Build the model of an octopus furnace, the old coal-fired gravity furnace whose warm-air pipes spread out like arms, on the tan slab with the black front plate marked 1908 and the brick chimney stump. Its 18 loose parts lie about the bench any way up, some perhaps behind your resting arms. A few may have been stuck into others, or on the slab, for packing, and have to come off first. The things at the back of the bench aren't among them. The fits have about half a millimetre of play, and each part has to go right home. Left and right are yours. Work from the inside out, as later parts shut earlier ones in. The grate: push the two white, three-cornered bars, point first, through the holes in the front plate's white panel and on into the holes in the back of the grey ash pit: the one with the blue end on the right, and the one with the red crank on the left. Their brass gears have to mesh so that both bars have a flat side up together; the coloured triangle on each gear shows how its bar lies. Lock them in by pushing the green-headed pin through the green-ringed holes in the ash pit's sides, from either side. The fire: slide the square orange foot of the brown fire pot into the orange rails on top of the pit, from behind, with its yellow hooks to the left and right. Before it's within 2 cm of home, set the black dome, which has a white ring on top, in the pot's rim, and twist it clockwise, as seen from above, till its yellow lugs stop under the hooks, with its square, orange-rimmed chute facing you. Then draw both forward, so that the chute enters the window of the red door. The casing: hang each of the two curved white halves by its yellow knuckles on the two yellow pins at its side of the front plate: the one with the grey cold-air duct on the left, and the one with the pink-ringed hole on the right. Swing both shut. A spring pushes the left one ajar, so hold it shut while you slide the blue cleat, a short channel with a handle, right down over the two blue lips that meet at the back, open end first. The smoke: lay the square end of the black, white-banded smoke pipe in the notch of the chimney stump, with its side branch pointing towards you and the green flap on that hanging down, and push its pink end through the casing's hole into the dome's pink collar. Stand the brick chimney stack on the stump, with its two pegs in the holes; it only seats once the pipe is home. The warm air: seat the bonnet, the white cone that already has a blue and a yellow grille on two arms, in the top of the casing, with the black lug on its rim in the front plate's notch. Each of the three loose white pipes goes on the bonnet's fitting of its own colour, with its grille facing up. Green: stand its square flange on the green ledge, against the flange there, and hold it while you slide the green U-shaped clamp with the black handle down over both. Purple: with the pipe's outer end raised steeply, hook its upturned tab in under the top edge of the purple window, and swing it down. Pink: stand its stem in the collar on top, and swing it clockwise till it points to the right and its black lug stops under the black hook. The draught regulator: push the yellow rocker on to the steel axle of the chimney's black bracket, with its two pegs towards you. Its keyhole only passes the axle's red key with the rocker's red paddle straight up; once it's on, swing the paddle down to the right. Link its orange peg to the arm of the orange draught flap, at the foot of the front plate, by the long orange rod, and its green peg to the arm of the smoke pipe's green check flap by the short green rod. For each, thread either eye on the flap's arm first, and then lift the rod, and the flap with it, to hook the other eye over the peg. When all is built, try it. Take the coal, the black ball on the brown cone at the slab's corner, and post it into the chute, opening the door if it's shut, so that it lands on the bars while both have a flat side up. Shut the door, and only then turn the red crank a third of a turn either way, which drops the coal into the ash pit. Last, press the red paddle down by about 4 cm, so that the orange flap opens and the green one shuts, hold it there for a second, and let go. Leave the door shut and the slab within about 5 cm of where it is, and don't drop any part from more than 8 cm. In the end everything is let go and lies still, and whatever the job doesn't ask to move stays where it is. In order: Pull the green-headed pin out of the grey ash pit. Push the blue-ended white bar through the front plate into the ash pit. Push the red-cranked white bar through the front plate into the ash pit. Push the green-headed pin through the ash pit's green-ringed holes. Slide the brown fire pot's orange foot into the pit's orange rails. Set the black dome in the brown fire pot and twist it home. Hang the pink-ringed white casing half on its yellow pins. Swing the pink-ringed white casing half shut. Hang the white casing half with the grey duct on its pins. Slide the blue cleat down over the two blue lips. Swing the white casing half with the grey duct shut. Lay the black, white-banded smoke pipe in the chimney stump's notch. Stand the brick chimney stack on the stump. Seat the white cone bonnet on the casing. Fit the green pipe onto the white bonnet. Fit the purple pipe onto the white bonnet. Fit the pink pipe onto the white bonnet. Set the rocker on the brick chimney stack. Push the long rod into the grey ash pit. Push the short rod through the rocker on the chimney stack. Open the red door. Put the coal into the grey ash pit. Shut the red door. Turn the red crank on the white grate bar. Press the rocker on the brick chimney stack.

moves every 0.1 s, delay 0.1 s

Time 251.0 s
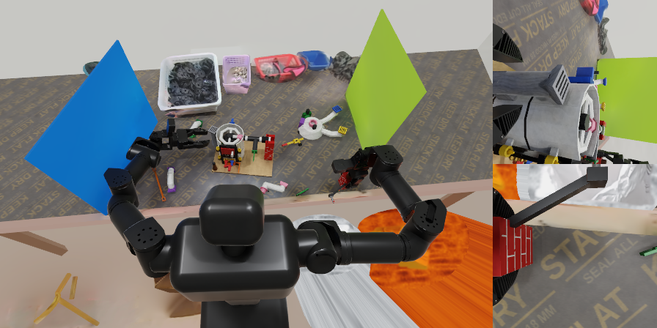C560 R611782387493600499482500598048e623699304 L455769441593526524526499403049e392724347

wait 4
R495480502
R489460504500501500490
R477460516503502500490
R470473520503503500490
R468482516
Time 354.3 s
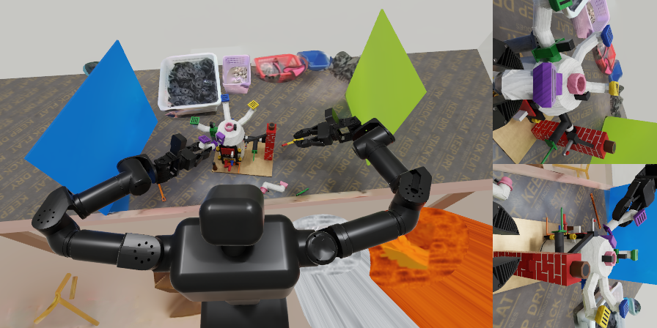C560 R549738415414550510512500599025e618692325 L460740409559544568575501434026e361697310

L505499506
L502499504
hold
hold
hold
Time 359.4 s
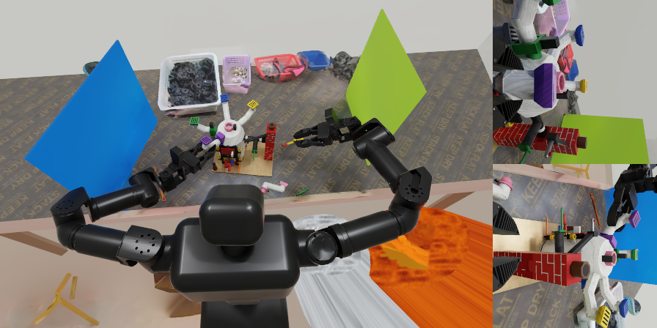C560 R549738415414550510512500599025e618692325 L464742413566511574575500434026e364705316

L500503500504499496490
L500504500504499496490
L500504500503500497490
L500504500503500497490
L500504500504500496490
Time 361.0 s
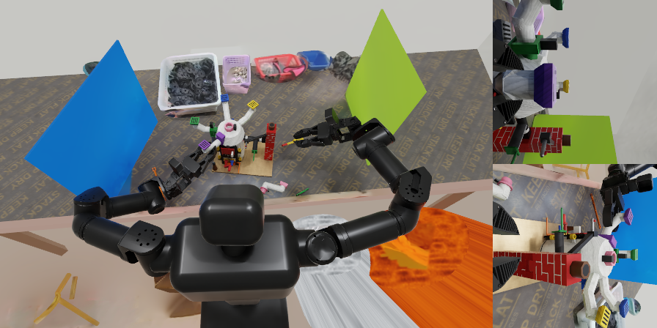C560 R549738415414550510512500599025e618692325 L464744413566488575575500434026e369715324

L500501500500500500514
L500500499500500500506
hold
hold
hold
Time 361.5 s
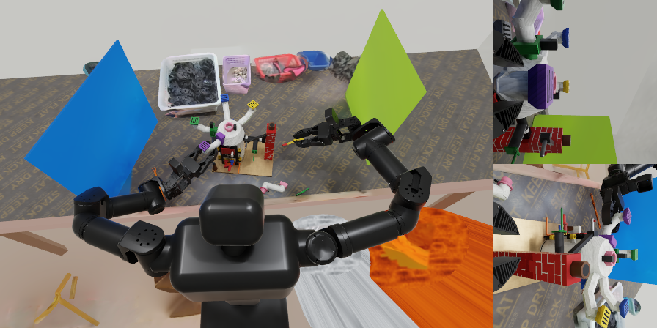C560 R549738415414550510512500599025e618692325 L464744413566488575575500434040e369715323

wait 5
L495501495
L491502490
L490504488
L491504487
L490503487
L489503487
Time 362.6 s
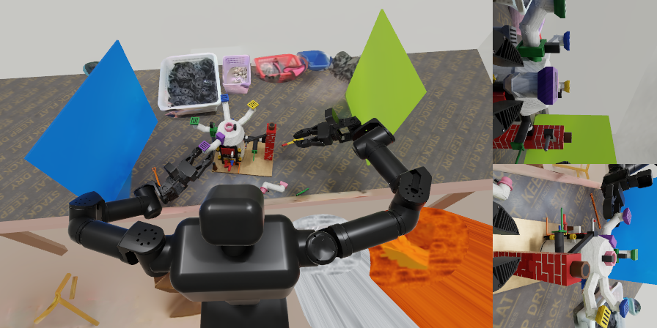C560 R549738415414550510512500599025e617692326 L459745408565488575575500434040e366714319

R499508495501493497529 L494502492
R498517490503486494529 L499501497
R498522490503484493522
R499522490503484493508
R499522490504484493500
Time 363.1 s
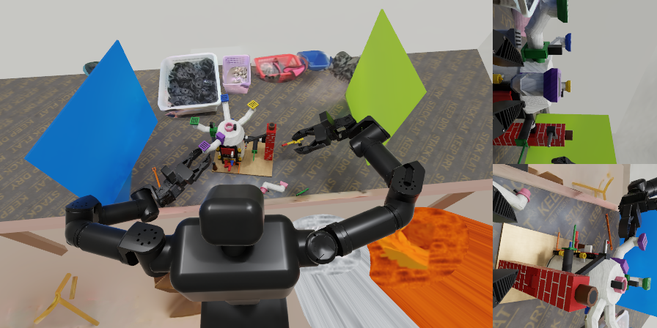C560 R548744411417556496492495600052e615693330 L458745406565488575575500434040e365713316

R499522489504485494500
R499522489503485494500
R500522489503484493500
R499522490503484493500
R499522490503484493500
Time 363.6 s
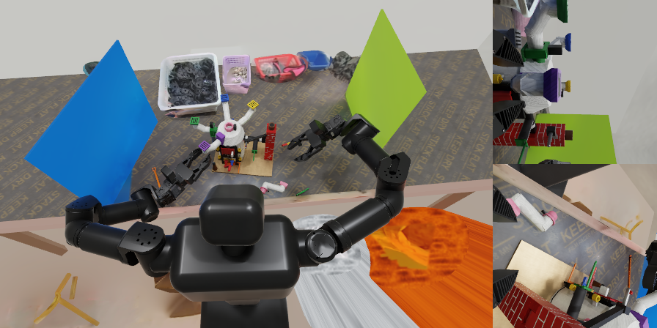C560 R547755405429567477462491592053e609694339 L458745406565488575575500434040e365713316

R499521489503484493500
R499521489504484494500
R499521489504484494500
R499522489503484493500
R499521490503484493500
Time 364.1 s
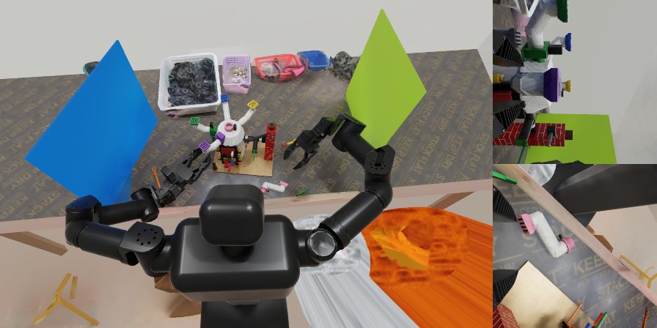C560 R545765399447576463435492576053e603697347 L458745406565488575575500434040e365713316

R499521489503484493500
R500513494502491496500
R499511495502492497500
R501512494503490496500
R498512493502490496500
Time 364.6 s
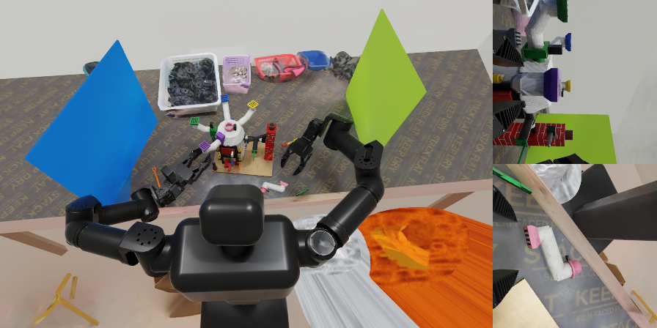C560 R545774394465583456418496557053e597699352 L458745406565488575575500434040e365713316

R500507496501495498500
R500507497501495498500
R501507497501495498500
R499507497501495498500
R501506497501496498500e494496504
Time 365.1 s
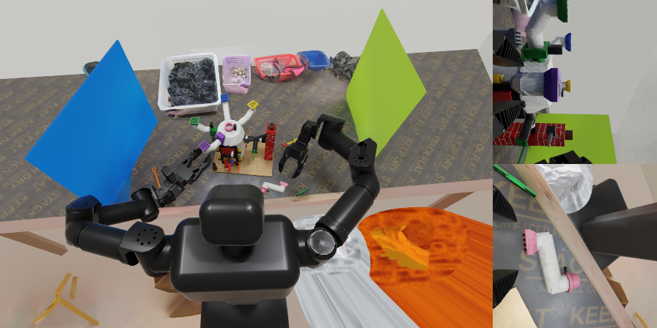C560 R544777393472585455413498549053e594699354 L458745406565488575575500434040e365713316

R500506497501496498500
R501505498501496497500
R500505498501496498500
R500502499
hold
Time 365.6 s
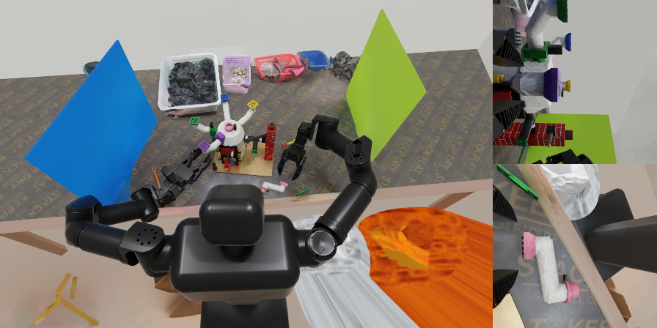C560 R544780391478586455410500543053e592698356 L458745406565488575575500434040e365713316

hold
hold
R499509495
R498516492499500499500
R498518490
R498513493
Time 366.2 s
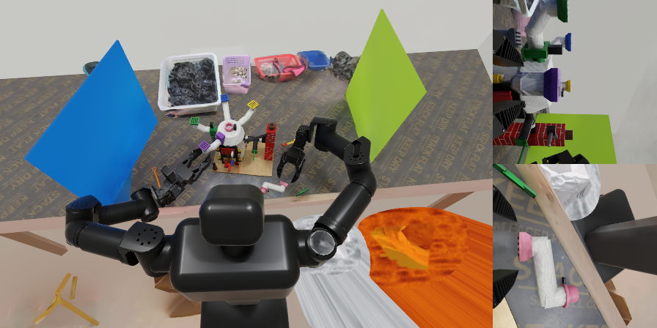C560 R543784390479586454410500543053e592699356 L458745406565488575575500434040e365713316

R497509494
R498508495
R499508495
R499507496
R499505496
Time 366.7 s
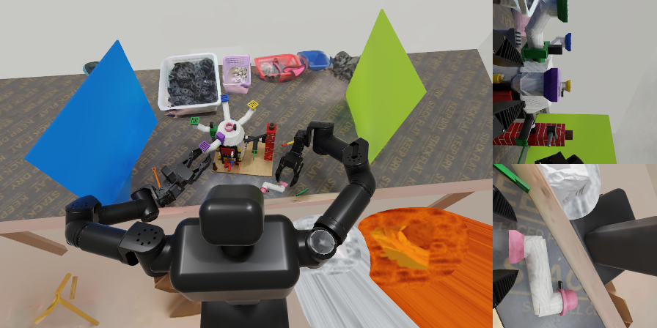C560 R542788387479586454410501543053e592701356 L458745406565488575575500434040e365713316

R499505496
R499506497
R500505497
R501503498
hold
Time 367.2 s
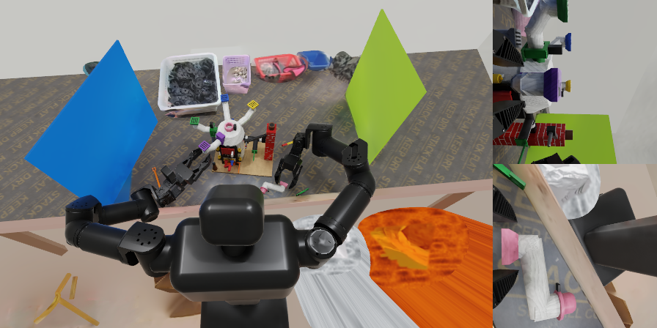C560 R541791386479586454410501543053e592702356 L458745406565488575575500434040e365713316

hold
hold
R501501500500500500460
R500500500500500500460
R500500500500500500460
R500500500500500500465
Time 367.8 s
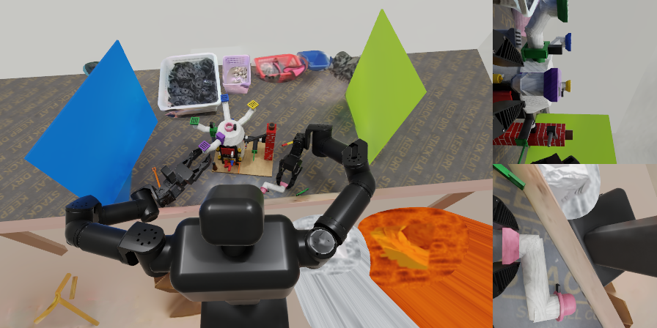C560 R542791385479586454410501543036e593701355 L458745406565488575575500434040e365713316

R500500500500500500465
R500500500500500500465
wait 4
R498477501502498500490
R496455501505497501490
R487451506512494503490
R483460506516492503490
